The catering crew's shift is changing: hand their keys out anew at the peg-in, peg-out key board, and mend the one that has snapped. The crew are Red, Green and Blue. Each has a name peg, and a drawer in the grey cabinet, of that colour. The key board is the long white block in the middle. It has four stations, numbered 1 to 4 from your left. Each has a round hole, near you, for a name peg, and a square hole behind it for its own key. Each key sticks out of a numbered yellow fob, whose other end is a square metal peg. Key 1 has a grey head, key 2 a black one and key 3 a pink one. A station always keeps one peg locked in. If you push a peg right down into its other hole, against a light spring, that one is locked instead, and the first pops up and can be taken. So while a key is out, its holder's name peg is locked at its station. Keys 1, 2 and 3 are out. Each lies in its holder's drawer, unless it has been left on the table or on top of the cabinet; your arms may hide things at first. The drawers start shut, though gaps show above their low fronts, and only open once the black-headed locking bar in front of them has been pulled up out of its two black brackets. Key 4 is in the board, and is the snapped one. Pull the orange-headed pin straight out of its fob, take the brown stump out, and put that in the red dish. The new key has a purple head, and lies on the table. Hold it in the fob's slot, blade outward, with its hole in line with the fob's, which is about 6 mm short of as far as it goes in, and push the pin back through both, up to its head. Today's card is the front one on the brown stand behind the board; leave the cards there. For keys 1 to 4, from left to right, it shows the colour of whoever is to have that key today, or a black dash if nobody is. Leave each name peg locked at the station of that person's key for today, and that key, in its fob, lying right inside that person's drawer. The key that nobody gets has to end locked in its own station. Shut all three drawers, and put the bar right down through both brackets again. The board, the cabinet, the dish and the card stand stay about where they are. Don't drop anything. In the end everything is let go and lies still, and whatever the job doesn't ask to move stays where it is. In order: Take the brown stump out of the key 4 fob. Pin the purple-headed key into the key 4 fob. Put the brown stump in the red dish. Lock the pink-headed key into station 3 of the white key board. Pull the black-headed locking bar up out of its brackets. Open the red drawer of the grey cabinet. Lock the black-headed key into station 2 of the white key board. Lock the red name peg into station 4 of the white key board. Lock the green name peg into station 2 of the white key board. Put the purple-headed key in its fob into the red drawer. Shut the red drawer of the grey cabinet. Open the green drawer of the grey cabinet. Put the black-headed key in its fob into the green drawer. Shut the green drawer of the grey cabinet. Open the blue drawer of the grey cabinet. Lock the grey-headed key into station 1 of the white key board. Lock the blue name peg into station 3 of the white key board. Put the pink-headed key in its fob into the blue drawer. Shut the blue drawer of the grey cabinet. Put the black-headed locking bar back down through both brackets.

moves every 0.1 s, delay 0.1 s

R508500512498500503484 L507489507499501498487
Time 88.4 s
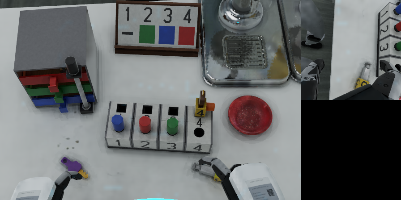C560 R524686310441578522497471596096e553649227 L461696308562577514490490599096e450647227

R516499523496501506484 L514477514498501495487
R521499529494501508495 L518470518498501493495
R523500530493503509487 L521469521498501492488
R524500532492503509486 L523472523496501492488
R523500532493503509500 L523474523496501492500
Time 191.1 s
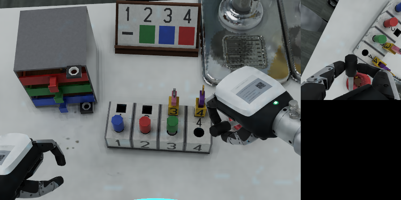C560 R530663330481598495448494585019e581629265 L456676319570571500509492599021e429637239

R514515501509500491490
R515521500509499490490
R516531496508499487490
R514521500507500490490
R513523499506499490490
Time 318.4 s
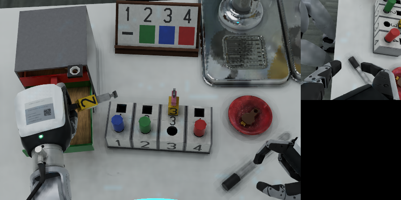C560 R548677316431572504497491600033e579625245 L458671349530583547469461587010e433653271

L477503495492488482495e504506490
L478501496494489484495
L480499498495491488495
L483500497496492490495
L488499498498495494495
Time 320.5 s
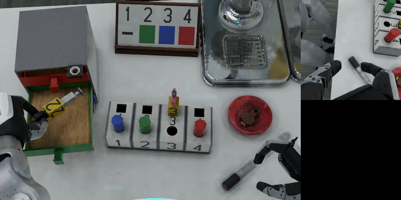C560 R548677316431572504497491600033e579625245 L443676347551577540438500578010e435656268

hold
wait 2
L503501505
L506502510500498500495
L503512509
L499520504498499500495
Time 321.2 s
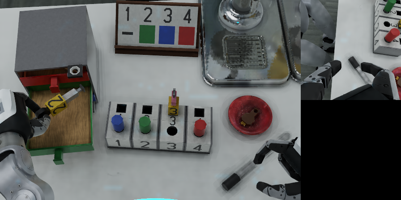C560 R548677316431572504497491600033e579625245 L444676349550576541438499578010e435656270

L497519501
L497513503
L498511503
L498511502
L499510501
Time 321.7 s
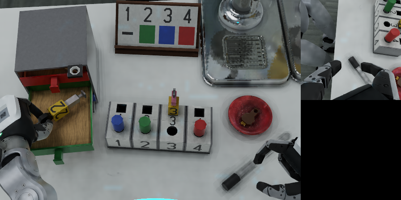C560 R548677316431572504497491600033e579625245 L443684349549577539437500578010e438659268

L499509501500501499495
L500506502
L500506502
L501507501
L502506501
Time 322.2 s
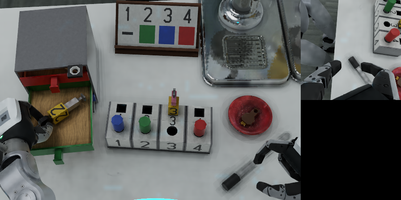C560 R548677316431572504497491600033e579625245 L442687349549578539438500578010e439659267

L502503501
L502501501
L502501501500501499523
L502501501500501499523
L502501501500500499513
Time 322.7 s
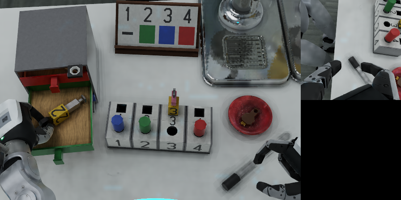C560 R548677316431572504497491600034e579625245 L443688349550578539438500578015e440660266

L501501500500500499505
hold
hold
hold
hold
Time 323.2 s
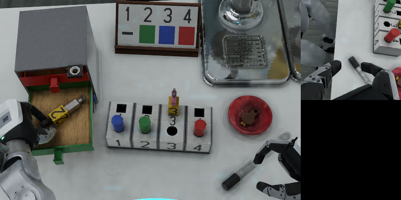C560 R548677316431572504497491600034e579625245 L443688349550577539438501579021e440660266

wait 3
L500491500
L500481500
L500474499
L500471499
L498473496
L496473494
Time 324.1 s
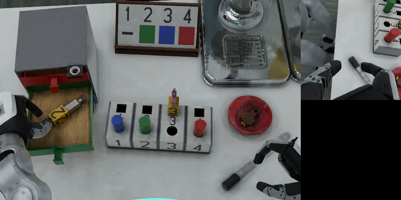C560 R548677316431572504497491600034e579625245 L442680349550577538438501579021e436657268

L504480483505498495505
L511484473511495490505
L509488478511495491505
L508484479514494492506
L510486475515494491505e541515451
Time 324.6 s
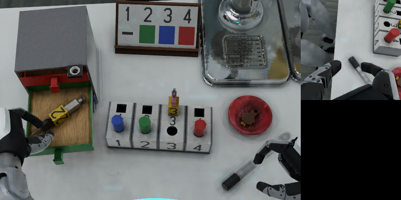C560 R548677316431572504497491600034e579625245 L445675340557568546435503576023e439658259

L511490478512497492500e538512459
L510488480514497494505
L515492476515497492505
L516494480512499492505
L516495485514501495506e528476465
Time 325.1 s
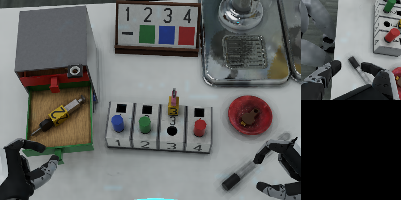C560 R548677316431572504497491600034e579625245 L448676327560550562427505568025e461660237

L520506483514501493505e518469465
L522516478513499488500
L521516487512500489500
L518516492510500491500
L514519492506500492500
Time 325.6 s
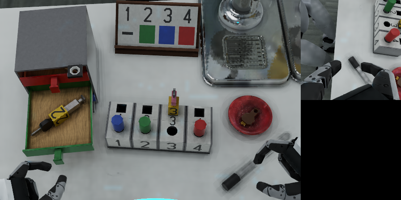C560 R548677316431572504497491600034e579625245 L452681319561536570425498566027e470651226

L512518492504500493500
L511515494504500494500
L510512495503500494500
L509508497502500495500
L508503501502500495500
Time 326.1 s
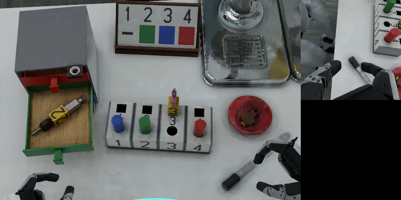C560 R548677316431572504497491600034e579625245 L454689316562530573424498565027e470651226

L507500505501500496500
L506499507501500496500
L505500507500500496500
L506500507500501496500
L506500504500501497500
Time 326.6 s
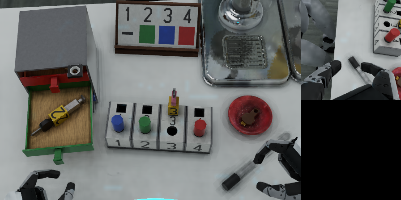C560 R548677316431572504497491600034e579625245 L454689318562528573424498565027e469653228

L506499501
L506499500
L506499500
L506499500500500497500
L506499500500500497500
L505499500
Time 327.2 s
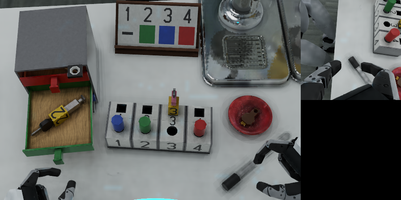C560 R548677316431572504497491600034e579625245 L454689319562528573424499565027e469653228

L504499500
L502500499
hold
hold
hold
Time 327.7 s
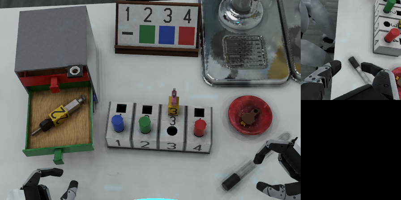C560 R548677316431572504497491600034e579625245 L455689319563527573424500565027e470653228

hold
L499500510
L497499520
Re500501499 L497500516e493509509
L495500521
Re500501500 L497500516e490508509
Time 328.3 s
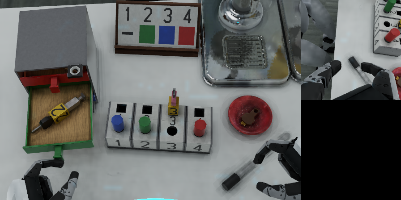C560 R548677316431572504497492600034e579625245 L455689324563526573424501565027e468656231

L495500525
Re500500500 L498499516e490508511
L497500517
L497500524
L494500536
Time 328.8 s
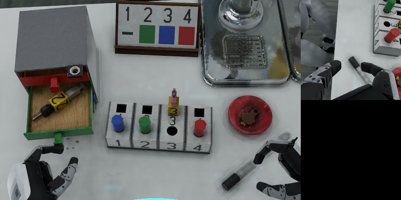C560 R548677316431572504497492600034e579625245 L454689331563527573424501565027e465660236

L494500533
L493502528
L493502524
L493502522
L494502518
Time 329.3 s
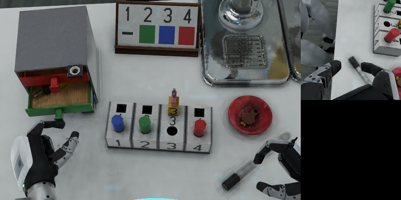C560 R548677316431572504497491600034e579625245 L454689346564525573425502566027e462666249

L494502516500499502500
L495501511
L495500509
L496497510
L495496512
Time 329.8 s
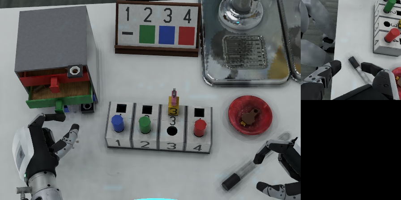C560 R548677316431572504497491600034e579625245 L453690351564526573424503565027e462667254

L495496512
L495496512
L496496510
L496495507
L496495504
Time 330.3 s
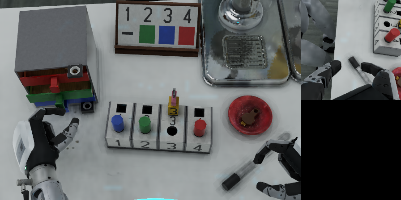C560 R548677316431572504497491600034e579625245 L453690354564526573424502565027e461667257

L496495504
L497495504
L497495504
L498496503
L498497503
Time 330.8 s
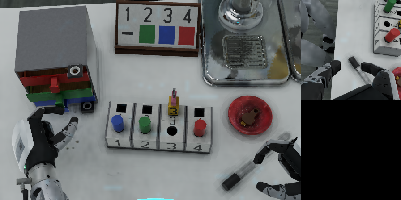C560 R548677316431572504497491600034e579625245 L452690355563526573424502565027e461667257

L499498502
hold
hold
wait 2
L500499503
L500499506
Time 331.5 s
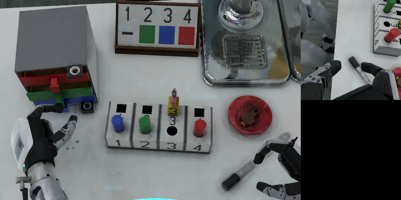C560 R548677316431572504497491600034e579625245 L452690355563526573424501565027e461668258

L500500505
L499501505
L499501506
L499501505
L499501502
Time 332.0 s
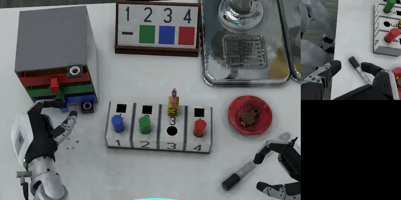C560 R548677316431572504497491600034e579625245 L452689358563526573424500565027e460668260

hold
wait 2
L501501493
L502501485
L504503484501504507500
L508504489503508514500
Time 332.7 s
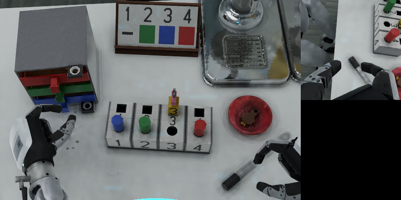C560 R548677316431572504497491600034e579625245 L451690355562527573424500564027e460667258

L510506494504511518505
L510508494503511519505
L507508495503511520505
L505508495503511520505
L504508496502511520505
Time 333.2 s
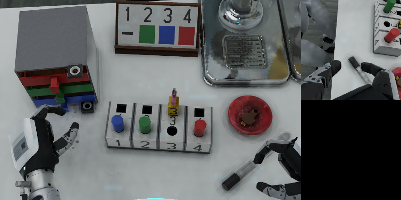C560 R548677316431572504497491600034e579625245 L453691353563540566438475574029e455666255

L503508496502511520500
L502506498503510520500
L502506498503510519500
L500506498503510519500
L499506498503510520500
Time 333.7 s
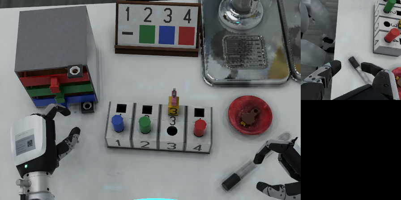C560 R548677316431572504497491600034e579625245 L454693352559555559463454581030e448664257

L497507498503509520500
L497506499503509520500
L495506499503509520500
L495506499503509520500
L494506499502508520500
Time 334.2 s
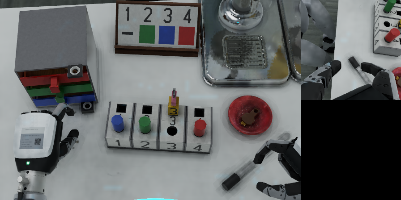C560 R548677316431572504497491600034e579625245 L455694352549568554494441580030e443662261

L493505500503508520500
L492504501503508520500
L491504501503508520500
L491504501503508520500
L490503502504507520500
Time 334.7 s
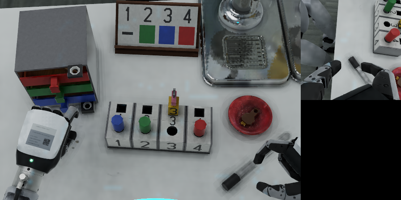C560 R548677316431572504497491600034e579625245 L456696352536579551527439575030e438659265

L489503502504507520500
L488502503504507520500
L488502503504507520500
L488501503505507520500
L488501504505507520500
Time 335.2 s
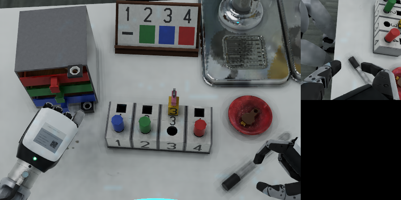C560 R548677316431572504497491600034e579625245 L455698352519583552557447564030e435656269

L487500504505507521500
L487500505505506521500
L487499505505506520500
L488498506506507520500
L487498506506507520500
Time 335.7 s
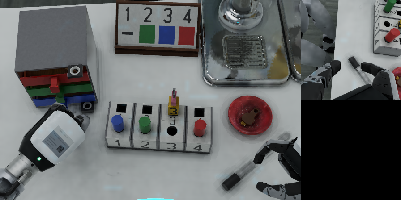C560 R548677316431572504497491600034e579625245 L454699353502583556580465549030e433653272

L487498506506507520500e491486510
L487498506506506520500e490485510
L487497506506506519500
L488499506505505519500
L486497507506506520500
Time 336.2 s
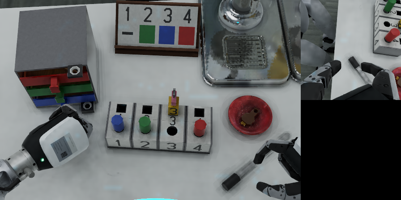C560 R548677316431572504497491600034e579625245 L453700353488577563594489531030e430648276

L487496508506506521500
L488495509507507520500
L488495509507507520500
L489495511506503513500
L488497511503499506500
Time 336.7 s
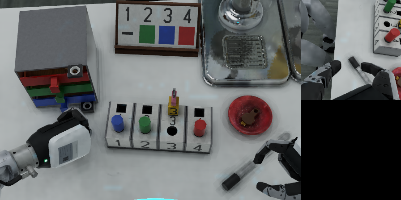C560 R548677316431572504497491600034e579625245 L451701354478566571598516516030e429644280

L487497512502496502500
L487495515503496500500
L488495514502496500500e503496512
L487495511502496500500e501495510
L486492509503495499500
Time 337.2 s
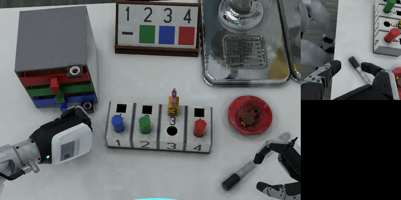C560 R548677316431572504497491600034e579625245 L451702357477565572597519513030e430644283

L487493507503494499500
L488491509503495499500
L489491509503495499500
L488491509504495499500
L491492508503496499500
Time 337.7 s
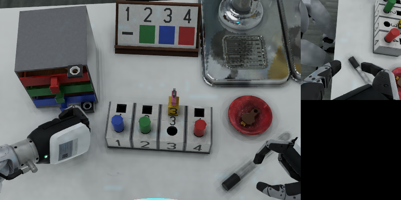C560 R548677316431572504497491600034e579625245 L450703357477566572597520514030e430643284

L493494506502497500500
L497497502
L498498501
hold
hold
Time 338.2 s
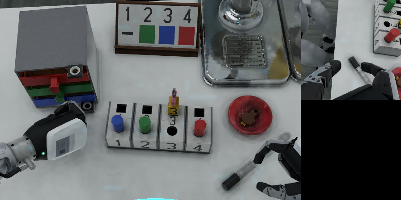C560 R548677316431572504497491600034e579625245 L448701359474564573597519518030e430643285

hold
L500501506
L499502510
L496503512
L494503510
L495503508
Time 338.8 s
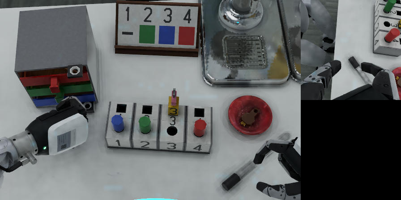C560 R548677316431572504497491600034e579625245 L449701362475564573597518517030e433644287

L495502507
L497501507
L497501508
L497501505
L496501502
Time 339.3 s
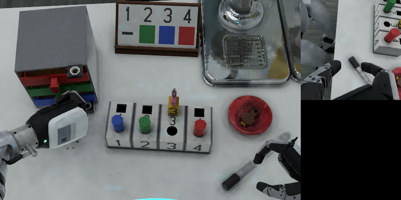C560 R548677316431572504497491600034e579625245 L448701366475564573597518517030e437646291

hold
L500500500500500500466
L501500501500500500466
L500500501500500500489e501496504
L499500501500500500489
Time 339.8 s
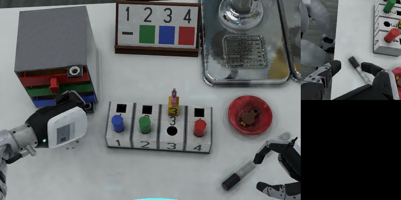C560 R548677316431572504497491600034e579625245 L448702366475564572597518517016e438646292

L499500501501500500489
hold
hold
hold
hold
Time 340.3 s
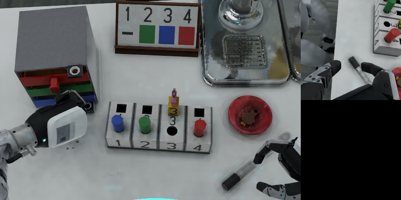C560 R548677316431572504497491600034e579625245 L448702366475564573597518517016e438646292

L501500495
L502500490
L505500480
L505500474
L507500467
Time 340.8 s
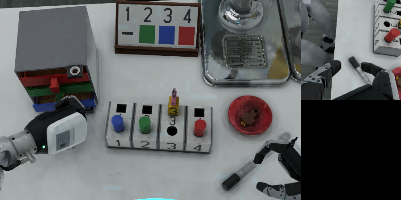C560 R548677316431572504497491600034e579625245 L448702361476564573597517517016e433644288

L507500462
L506500472e487484487
L506500471e490485490
L504501466
L504499467
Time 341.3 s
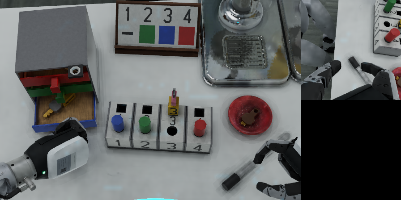C560 R548677316431572504497491600034e579625245 L450702348475564573597518517016e426638281

L505500471
L503500475
L503499476
L503499481
L502499484
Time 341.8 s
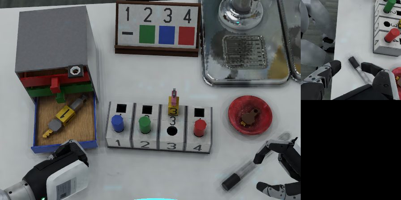C560 R548677316431572504497491600034e579625245 L451702336475564572597518518016e423634275

L501499486e499494501
L501499487e499495502
L500499488
L500499487
L500499490
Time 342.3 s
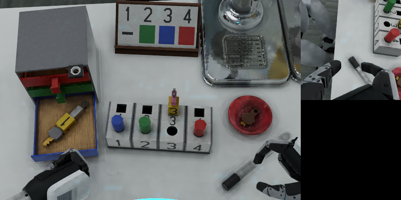C560 R548677316431572504497491600034e579625245 L452702332475564573597518518016e423633275

L500499493
L499499495
L499499495500501501519
L499499496500501501519
L499499496500501501512
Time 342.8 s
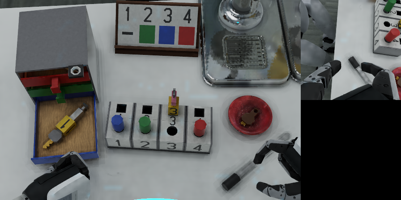C560 R548677316431572504497491600034e579625245 L451701331475564573597518518019e423633275

L501503495499501501505
L501503495
L501503496
L501503497
L501503495499501500521
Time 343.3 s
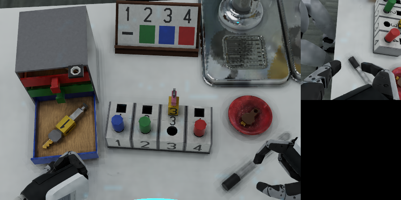C560 R548677316431572504497491600034e579625245 L451700331474563574597518518024e422632274

L501503494499501500521
L501501496499501500511
L502499499500501500505e501499505
L502499500
L503499500
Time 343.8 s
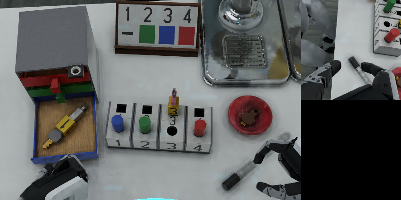C560 R548677316431572504497491600034e579625245 L451701329474563573597520517040e422632274

hold
L501499502
L501499502
L501499501
hold
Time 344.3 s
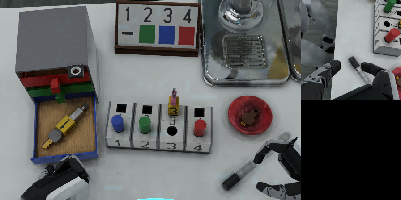C560 R548677316431572504497491600034e579625245 L451701329475564573597519517040e422632275

hold
hold
hold
L501497497500496496500
L502494495499493493500
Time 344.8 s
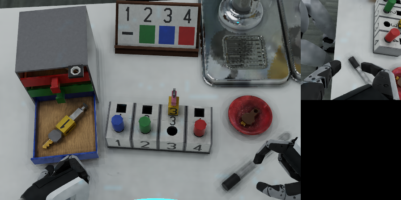C560 R548677316431572504497491600034e579625245 L451701329474564573597519518040e422632275

L502492492499490490500
L501492492499490490500
L501492492499490490500
L502491492499490490500
L502492491498490489500
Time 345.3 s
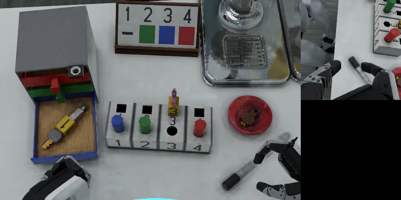C560 R548677316431572504497491600034e579625245 L452698326474568568595506530040e422632273

L503492491498490489500
L502491495498489488500
L502490500498488487500
L500490506498485485500
L500489510498484483500
